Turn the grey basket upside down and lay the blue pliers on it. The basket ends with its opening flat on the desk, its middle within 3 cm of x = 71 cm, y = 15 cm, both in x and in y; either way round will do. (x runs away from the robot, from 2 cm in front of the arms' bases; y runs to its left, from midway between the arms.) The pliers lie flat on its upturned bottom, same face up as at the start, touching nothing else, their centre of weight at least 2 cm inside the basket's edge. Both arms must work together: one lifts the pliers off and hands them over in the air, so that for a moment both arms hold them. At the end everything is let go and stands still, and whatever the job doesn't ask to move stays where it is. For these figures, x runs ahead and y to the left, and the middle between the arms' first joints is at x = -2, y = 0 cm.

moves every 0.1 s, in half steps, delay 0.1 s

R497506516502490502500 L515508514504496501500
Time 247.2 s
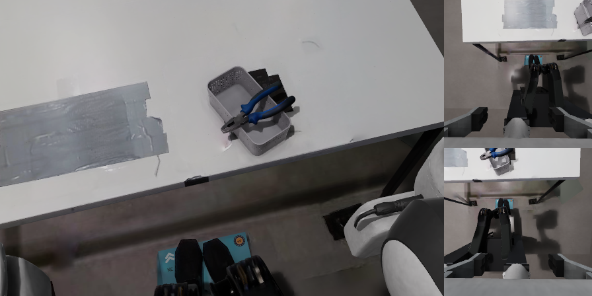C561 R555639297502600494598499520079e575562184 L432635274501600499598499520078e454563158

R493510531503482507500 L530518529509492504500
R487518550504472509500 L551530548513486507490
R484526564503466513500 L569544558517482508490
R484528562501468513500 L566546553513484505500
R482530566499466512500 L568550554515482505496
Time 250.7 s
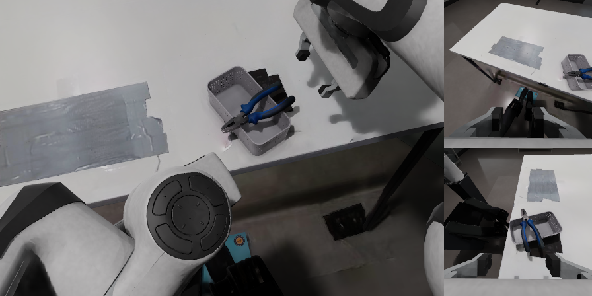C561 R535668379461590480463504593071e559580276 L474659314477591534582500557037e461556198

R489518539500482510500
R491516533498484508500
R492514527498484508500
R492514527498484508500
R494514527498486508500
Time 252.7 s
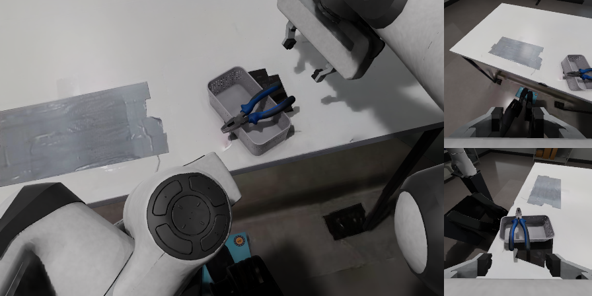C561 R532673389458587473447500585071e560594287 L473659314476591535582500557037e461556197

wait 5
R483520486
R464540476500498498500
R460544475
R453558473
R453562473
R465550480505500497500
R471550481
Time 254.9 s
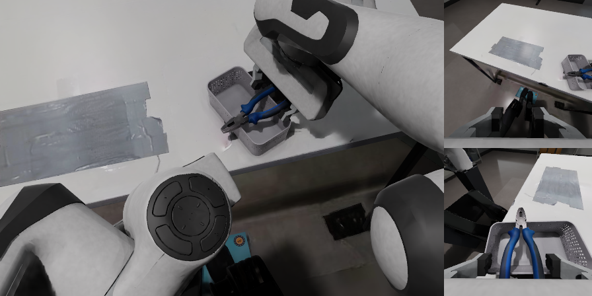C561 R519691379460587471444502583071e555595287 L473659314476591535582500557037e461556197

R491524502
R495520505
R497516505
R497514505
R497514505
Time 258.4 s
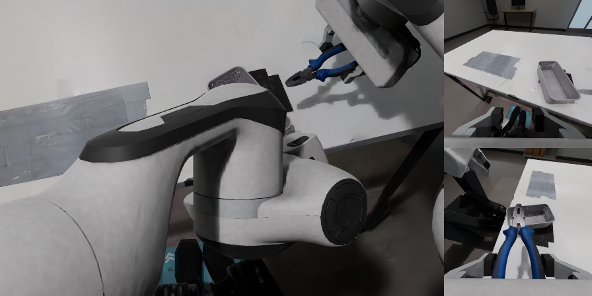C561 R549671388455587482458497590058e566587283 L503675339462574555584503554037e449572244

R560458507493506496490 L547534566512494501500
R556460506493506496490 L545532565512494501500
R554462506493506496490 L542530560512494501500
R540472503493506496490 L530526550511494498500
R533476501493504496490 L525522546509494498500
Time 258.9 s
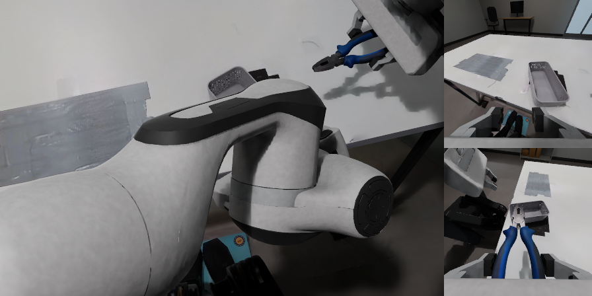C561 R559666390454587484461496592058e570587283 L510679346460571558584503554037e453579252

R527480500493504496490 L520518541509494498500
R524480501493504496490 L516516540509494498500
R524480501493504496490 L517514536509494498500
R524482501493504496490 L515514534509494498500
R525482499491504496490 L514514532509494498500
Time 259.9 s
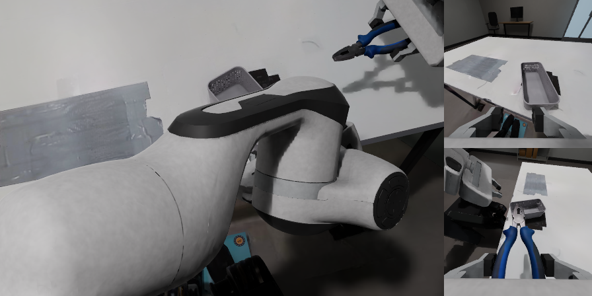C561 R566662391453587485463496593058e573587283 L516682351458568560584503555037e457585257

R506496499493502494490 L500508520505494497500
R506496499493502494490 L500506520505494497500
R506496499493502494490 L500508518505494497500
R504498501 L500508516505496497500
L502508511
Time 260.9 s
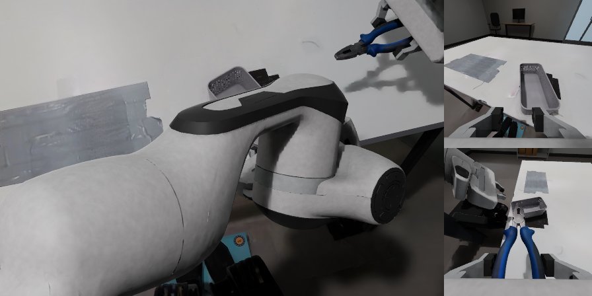C561 R567661391455588482465501593058e574589284 L516683354458567561582500557037e457588259

L498496498
L497498497
L497498497
L497498497
L497498497
L486518517
L477538538
L475544541
L477554550
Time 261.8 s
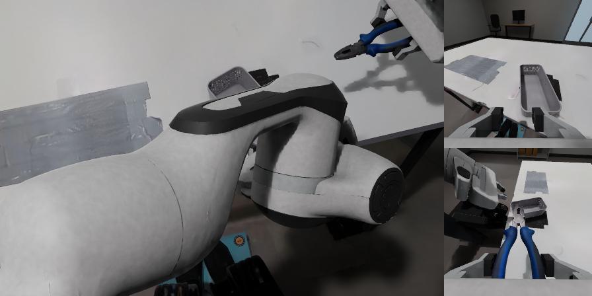C561 R567661391455588482464501593058e574589284 L514684356457566562582501557037e457589260

L483556550497504495500
L489552549497504495500
L495542542497506495500
L498536536497506495500
L499530533497506495500
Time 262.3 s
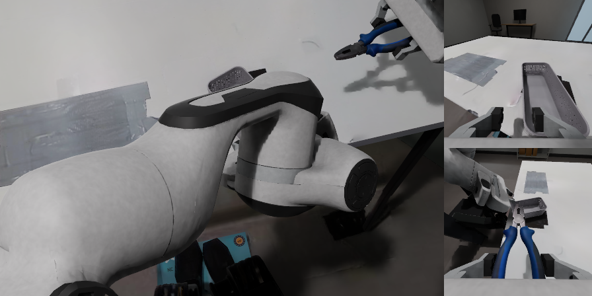C561 R567661391455588482464501593058e574589284 L509692362456566561582501558037e456594264

L500528529498506498500
L500526527498506498500
L500524527498506498500
L501524525497506497500
L501524525497506497500
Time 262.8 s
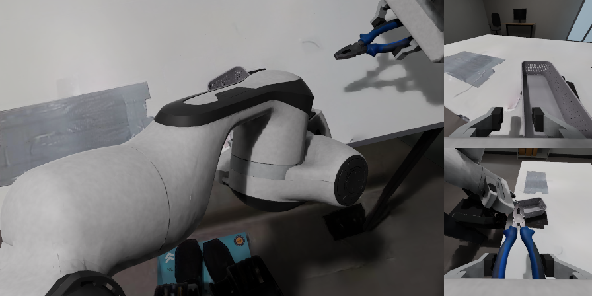C561 R567661391455588482464500593058e574589284 L508695365456566561582500558037e456597265

L504520521496506499500
L504516519498506500500
L507514516498508500500
L509510514498508500500
L510510512496508499500
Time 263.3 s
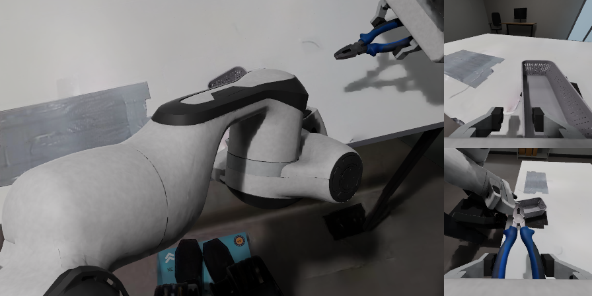C561 R567661391455588482464500593058e574589284 L507696367456566561581500558037e456599266

L508510512496506499500
L506508510
L503508505
L503504503
hold
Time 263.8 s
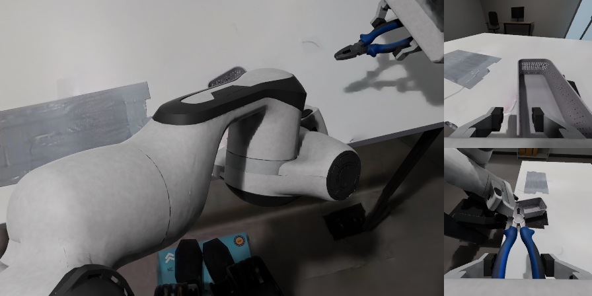C561 R567661391455588482464501593058e574589284 L508698368458567562583500556037e457600267

hold
hold
L499500496
L499500496
hold
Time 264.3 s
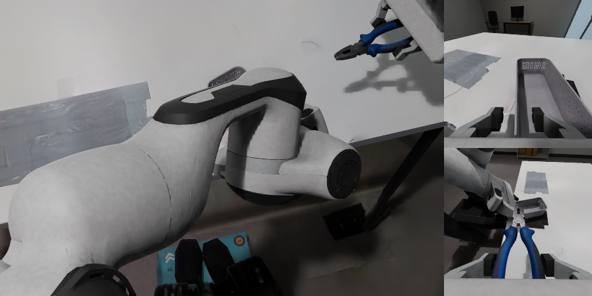C561 R567661391455588482465501593058e574589284 L508698368459567562583500556037e457600267

hold
hold
hold
hold
L498498498502500500464
L498498498502500500464
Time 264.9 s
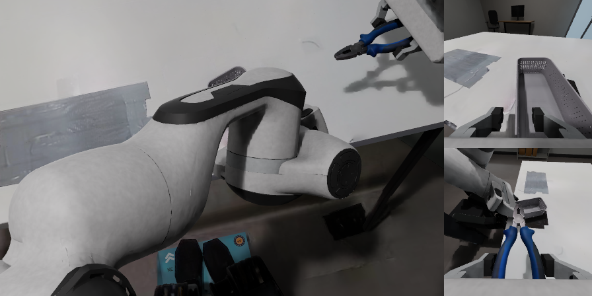C561 R567661391455588482465501594058e574589284 L508698368459567561583500556029e457600267

L498498498502500500480
hold
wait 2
L496480499
L494460499
L477434503503494505498
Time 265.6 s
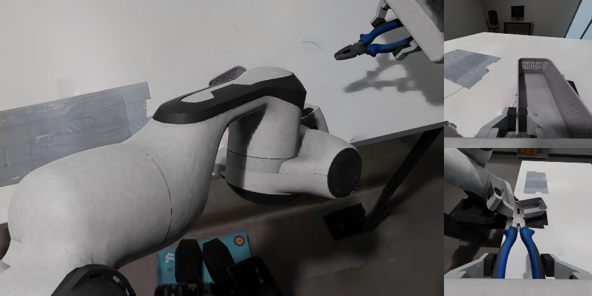C561 R567661391455588483465500594058e574589284 L508697369459567561583500556003e457600266

L459414507503490507498
L425400514497494522498
L400394519492498537498
L390410517487498542498
L390428515485496542498
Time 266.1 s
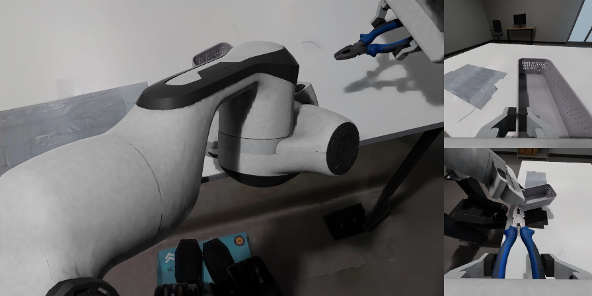C561 R567661391455588483465500594058e574589284 L499683373451562561581508558003e456594263

L399444513485496540498
L427464506488496528498
L430470509488494526498
L426470512486492528498
L414468520485490531498
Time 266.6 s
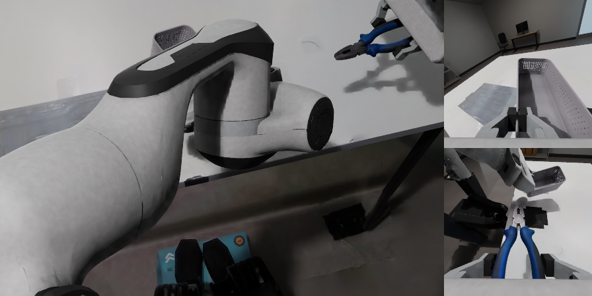C561 R567661391455588483465500594058e574589284 L483674376437554556576529558003e454590261

L431472518488492526498
L430474521489490524498
L427476523486490526498
L418478527485488530498
L433484524487488524498
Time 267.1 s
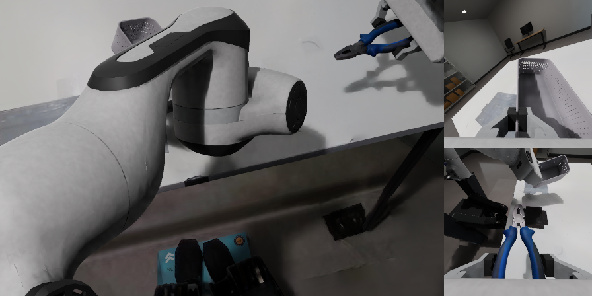C561 R567661391455588483465500594058e574589284 L468670379426546549567545559003e453591262

L432488528487488524498
L432490530484486525498
L423490534483484529498
L438494529485486523498
L438494531483486523498
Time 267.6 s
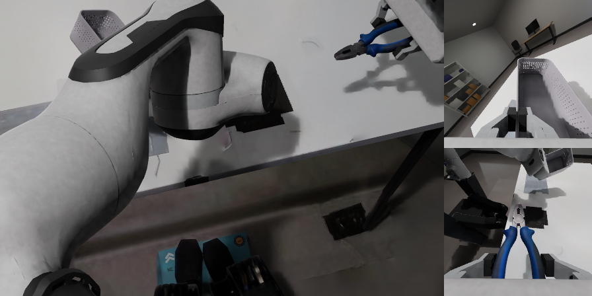C561 R567661391455588483465500594058e574589284 L451667383416537540554560559003e453594264

L438494531483486523498
L440492530483486523498
L445494529484488519498
L464496523489490514498
L471498520487492513498
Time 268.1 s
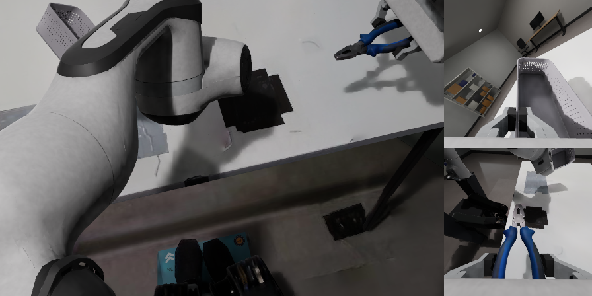C561 R567661391455588483464500593058e574589284 L440665387410531532544570556003e452599267

L478498518485492513498
L478496516485494513498
L481498514485494511498
L481498512487494512498
L481498512487494512498
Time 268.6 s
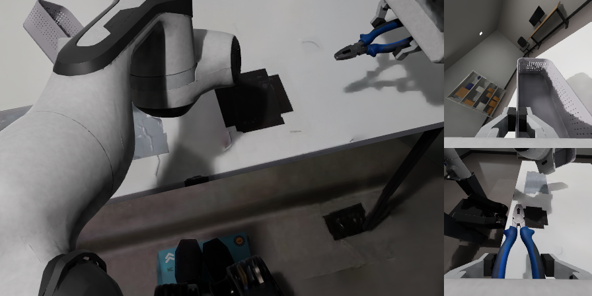C561 R567661391455588483464500593058e574589284 L436664389408528528539577551003e452602268

L481500512487494512498
L483500513488494510498
L488500510492494508498
L494500507494496507498
L497500505497496505498
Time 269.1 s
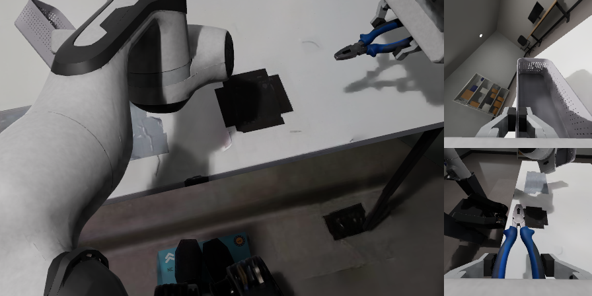C561 R567661391455588483464500593058e574589284 L432664390407526525535581547003e453605269

L499500504497496503498
L499500504497496503498
L499500504497496503498
L499502504
L501504504
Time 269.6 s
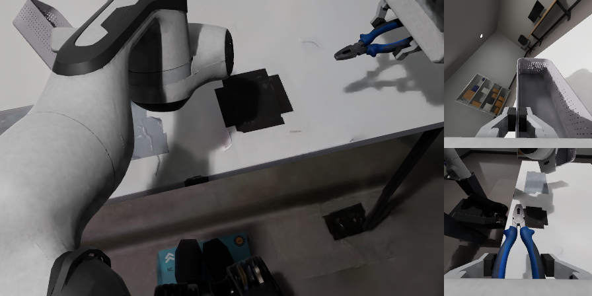C561 R567661391455588483464500593058e574589284 L432664390406525524534582546003e453606270

L502502502
hold
hold
hold
hold
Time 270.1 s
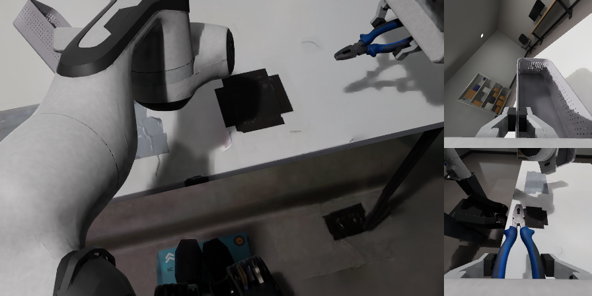C561 R567661391455588483464500593058e574589284 L432664390406525523533583546003e453607270

hold
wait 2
L496502499
L496502499461510510498
L496502499424520520498
L498502500396528526498
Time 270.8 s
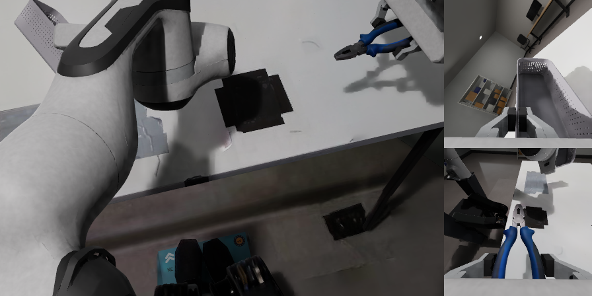C561 R567661391455588483464500593058e574589284 L433664390406524523532587537003e453607270

L498502498383530530498
L498502498377532530498
L498502498372534531498
L498502498372534531498
L498502498372534531498
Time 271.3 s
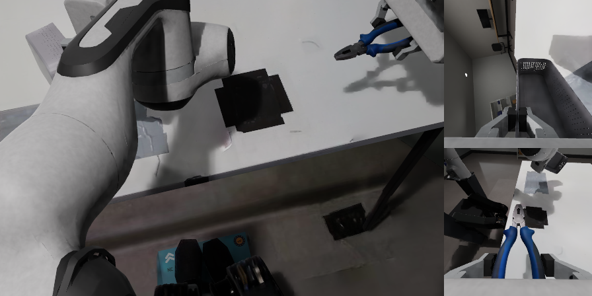C561 R567661391455588483464500593058e574589284 L432664390406524523511588453003e453607270

L498502498372534531498
L500502498370534531498
L502502498370534531498
L504502499370534531498
L504530499409524521498
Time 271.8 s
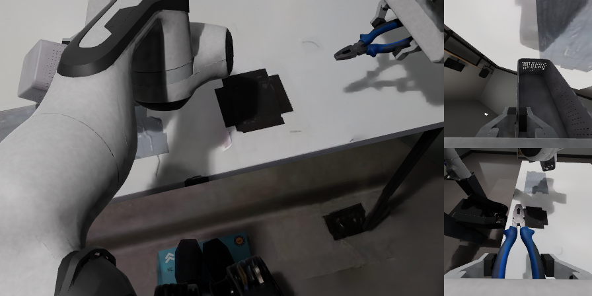C561 R567661391455588483464500593058e574589284 L432664390405523523485531406003e454608270

L504558499449514509498
L504578499477506501498
L504588501488504499498
L503574503495502497498
L505558507
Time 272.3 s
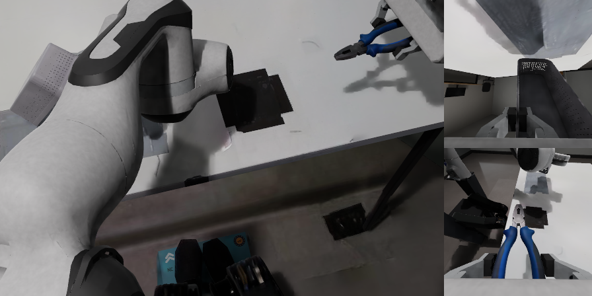C561 R567661391455588483464500593058e574589284 L432673389405523523477499403003e454611272

L506532510501502496531
L506514511503502497531
L506504511505502497526
L506502510505502495500
L504504509503502495500
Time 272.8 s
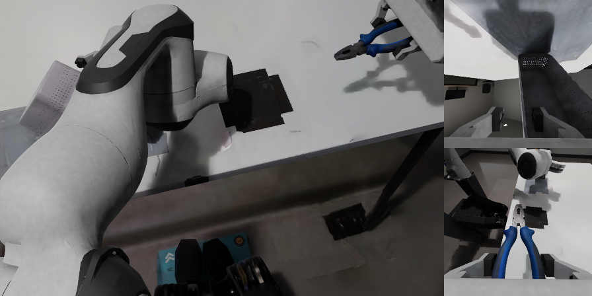C561 R567661391455588483464500593058e574589284 L432678389405523522476498403034e455615273

L505506507
L503506505
L503504503
L502504500
L517510496501498494500
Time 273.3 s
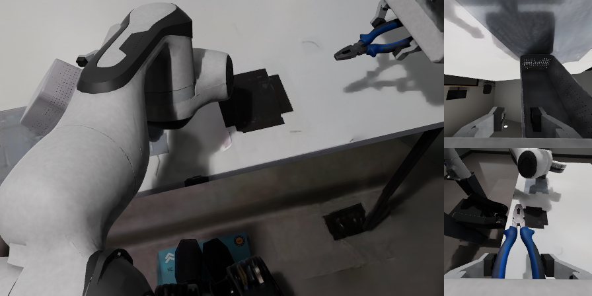C561 R567661391455588483464500593058e574589284 L432679390406524524475499403033e456615273

L533518491500498490500
L550532486498500483500
L561544485495500476500
L565556482492500470500
L565564482493500468500
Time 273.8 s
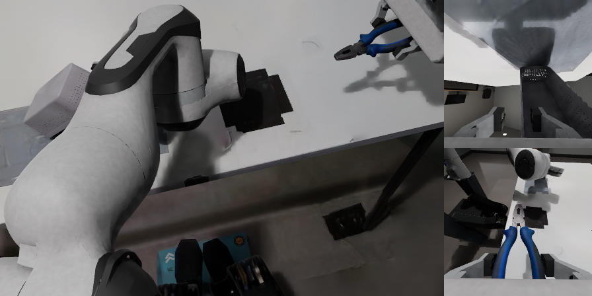C561 R567661391455588483464500593058e574589284 L440683389408533523475500403033e458615272

L561568483491500465500
L553566483493498468500
L536550487493498474500
L524544491495498476500
L518540494495498478500
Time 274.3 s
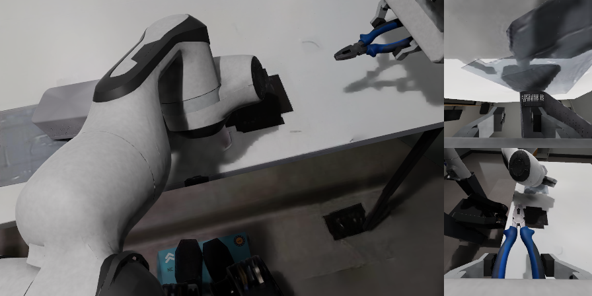C561 R567661391455588483464500593058e574589284 L451695386416550521475499403033e459617273

L515536495496498479500
L513532497496498483500
L511526496495500485500
L509524498497500485500
L507522497497500485500
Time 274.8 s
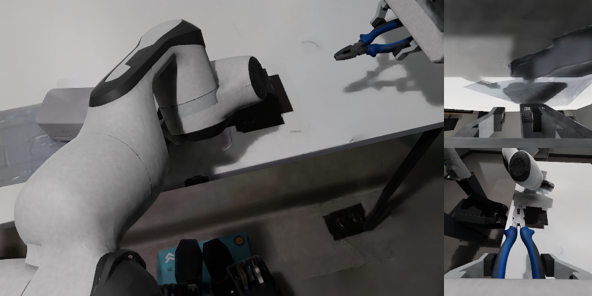C561 R567661391455588483464500593058e574589284 L454701385421557520476500403033e458619273

L507520497497498487500
L507520497495498487500
L507518497497500487500
L504512499496500491500
L500506498497500493500
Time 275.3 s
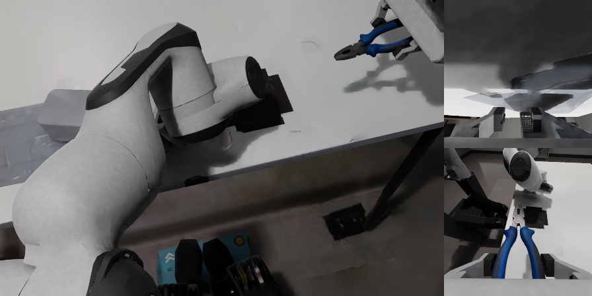C561 R567661391455588483464500593058e574589284 L456704385424562519476500403033e457620274

L498504498497500493500
L498502498497500495500
L511500494497500495500
L522498493
L539486488497500495500
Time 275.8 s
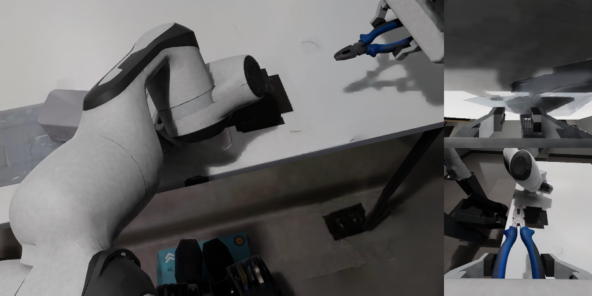C561 R567661391455588483464500593058e574589284 L457705384425564519476501403033e457620274

L553474483
L553448481496498491500
L550422478496496489500
L535418479496496491500
R473502494500502500490 L518406473493494486500
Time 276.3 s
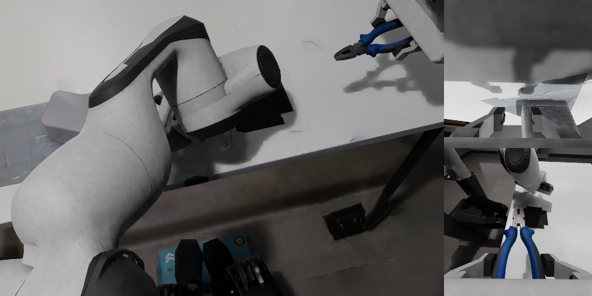C561 R567661391455588483464500593058e573588284 L466700384431570519477503403033e457617273

R447504488500504500490 L506404464491494477500
R420506480500508502490 L487416458490494473500
R402502472500512502490 L469426454490494471500
R399496467499514504490 L461440455490496471500
R398490463499516506490 L463452455492498472506
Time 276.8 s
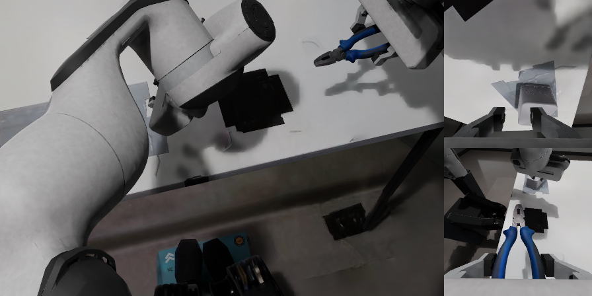C561 R557665390457589484465500594058e569587283 L467685382443581513484505401033e453607270

R400488462499516506490 L467460456492500472506
R402490460497518505490 L469462454492500472500
R426488465497516505490 L478470458494502480500
R423490467497516505490 L478468458494502480500
R419490466499516506490 L480468459495502478500
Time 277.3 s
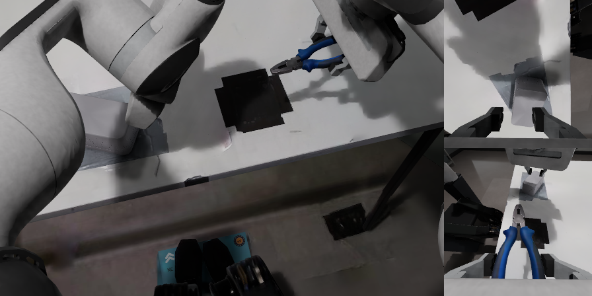C561 R539666386456589486470500595058e563582279 L460677379460591509490505401038e442598266

R409492466499518506490 L479464456493500474500
R425490469499514506490 L478470460494502480500
R421492468497514505490 L476468460495502478500
R417492467497516505490 L476468460495502478500
R409492468496518507490 L476466458493500474500
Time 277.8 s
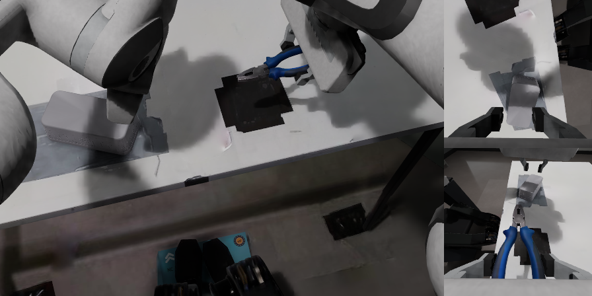C561 R526667383456589488474499597058e559580276 L457672377474596506493505400038e436593263

R424490471497516505490 L480472461494502480500
R422490471497514505490 L478470460494502480506
R419492470497516505490 L480470459495500478506
R409492468499516506490 L478468458495500474500
R426492472497516505490 L482474461496502481500
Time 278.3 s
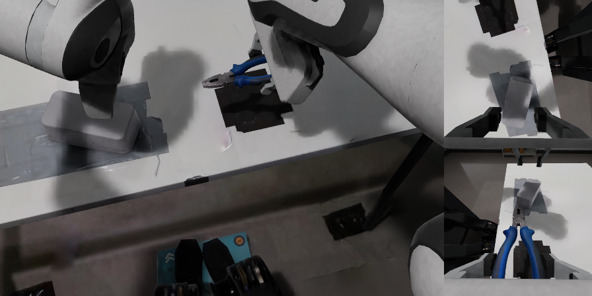C561 R511668379455589491479499598058e555579274 L452666374490599503498503400043e429589259

R423492469497516505490 L480474463496502481500
R421492470497516505490 L482474461496502479500
R411492468497516505490 L482470459495500474500
R426490472497514505490 L484478462496502481500
R422492473497514505490 L483480464497502485500
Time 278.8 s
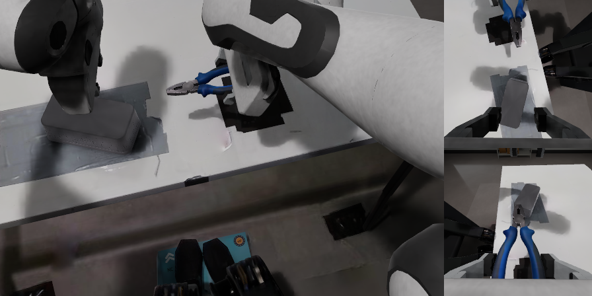C561 R496669376454589493484499599058e551579273 L448659372507600502502502400043e423586255

R420494472497516505490 L489484465497502485500
R412496472497518505490 L492484463495502485500
R427496476497516505490 L495490466496504489500
R423498477497514505490 L497496469497504495500
R427500480497514505490 L503502470496506499500
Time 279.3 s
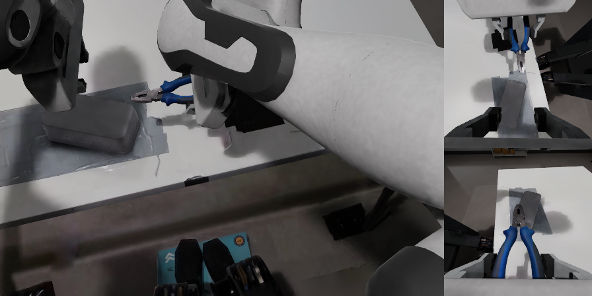C561 R481670371454589496489498599058e546579271 L444655371518598502505501400043e419585252

R430502485495514505490 L508506471496506501500
R434504485495514505490 L508506471495506503500
R451502491495512505490 L506506473495506503500
R458500497497512505490 L503504476497506503500
R463498500497510505490 L500502482
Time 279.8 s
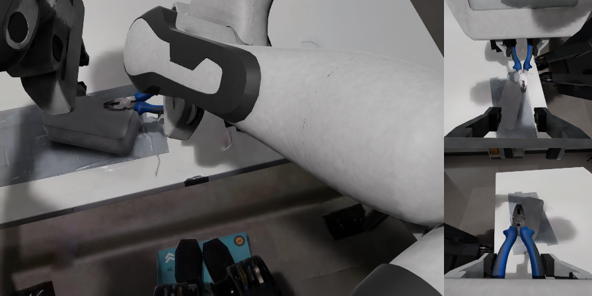C561 R472671368454589498493499600058e542579270 L445656368518598501503500400043e419584251

R463498500497510505490 L498500489
R463498500497510505490 L499500496
R463498502497510505490
R463498502497510505490
R465498502497510505490 L501500504
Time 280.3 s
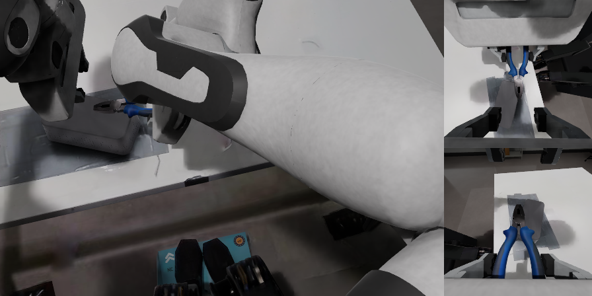C561 R468671367454589499495498600058e541580270 L445655366517599500501499400043e419582249

R467496503495508505490 L501500504
R472496504495508505490 L501500504
R478496505495508505490 L501500504
R482496506497506505490 L501500504
R485496505497506505490 L501500504
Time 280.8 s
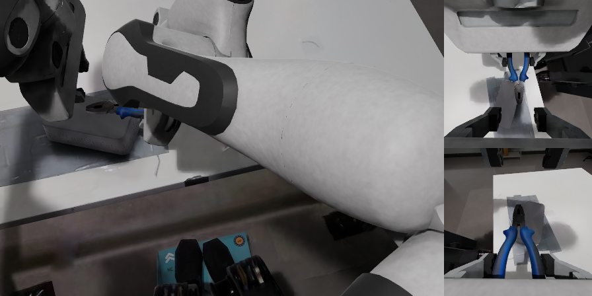C561 R465671366453588499496498600058e540580270 L445655366517599500502500400043e419582249

R485496505497506505490 L501500504
R485496505497506505490 L501502504
R487496505497506505490
R491498504497504503490
R497498503
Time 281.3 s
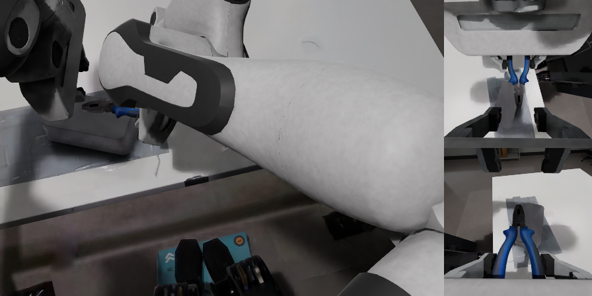C561 R464671366452588499497499600058e540581270 L445655367517599500502500400043e419582249

hold
hold
hold
hold
hold
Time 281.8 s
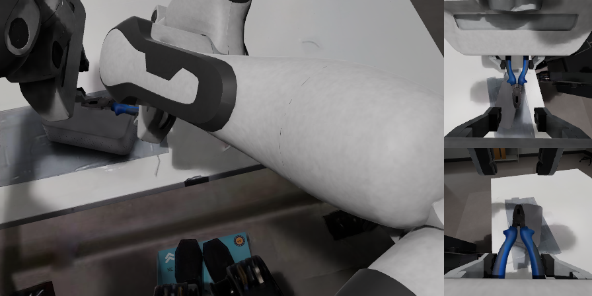C561 R463671367451587500499500600058e540581271 L445656367517599500502500400043e419583249

hold
hold
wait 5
L508524500
L514544501
L518558502
